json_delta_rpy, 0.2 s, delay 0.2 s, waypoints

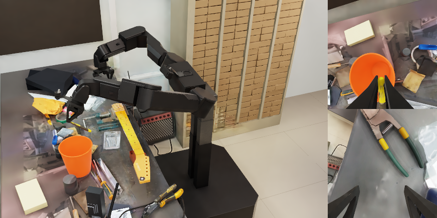R 462 -456 59, -4 21 -98, 90 43 5, 70. L 732 163 263, 54 11 -83, -9 -98 -19, 10. Base. Camera 768 1610 1267, -26 -78 -56, -95 32 0

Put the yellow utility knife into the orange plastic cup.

{"right": {"position": {"x": -0.4, "y": 1.0, "z": -0.2}, "rotation": {"roll": 0.0, "pitch": 0.0, "yaw": 0.2}, "grip": 0.71}, "left": {"position": {"x": 19.5, "y": 51.8, "z": -1.2}, "rotation": {"roll": -0.2, "pitch": -4.9, "yaw": 10.4}, "grip": 0.00}}
